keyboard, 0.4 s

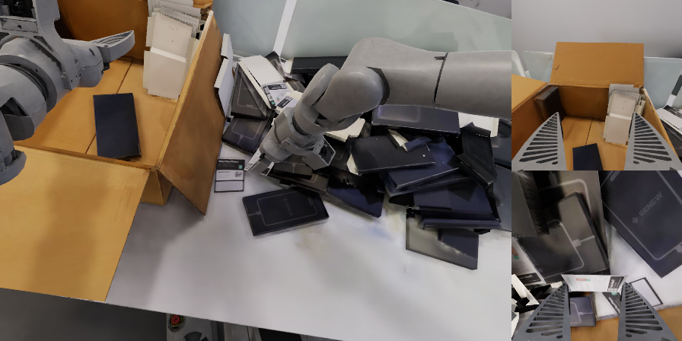R 132 642 385, -15 96 24, -48 14 -86, 89. L -217 387 449, -3 43 90, 100 -1 4, 119. Camera 686, 16 87 47, 98 -18 0

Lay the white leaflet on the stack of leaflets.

R> a39 r16 s20 q10 j10 x5
